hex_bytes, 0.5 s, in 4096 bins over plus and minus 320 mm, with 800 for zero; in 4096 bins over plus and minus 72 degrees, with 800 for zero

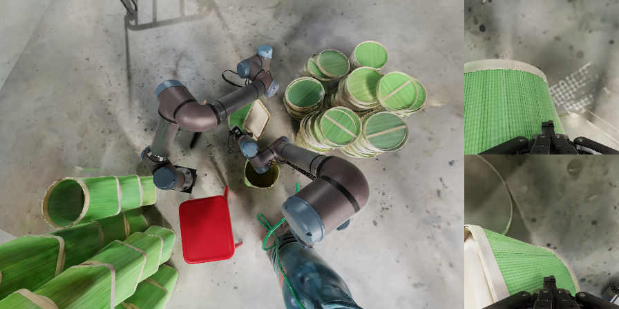R -35 946 293, -16 85 50, -98 -7 -20, 0. L 63 940 515, -10 93 -34, 78 29 56, 0. Camera 1137, -10 98 16, 100 10 0

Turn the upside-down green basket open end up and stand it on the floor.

8C96D57D47F08147A4FFF75E87D85A824818788FFF
